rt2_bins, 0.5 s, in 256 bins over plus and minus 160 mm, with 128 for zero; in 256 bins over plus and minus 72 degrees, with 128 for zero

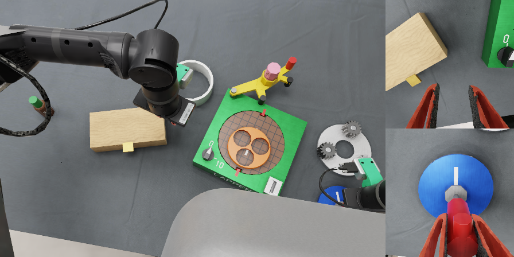R 258 -276 83, -2 -1 -100, 19 -98 1, 22. L 373 159 178, -1 -1 -100, -31 -95 1, 27. Camera 160 73 787, 31 4 -95, 13 -99 0

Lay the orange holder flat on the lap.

0 128 128 126 128 128 129 228 128 128 128 128 128 128 183
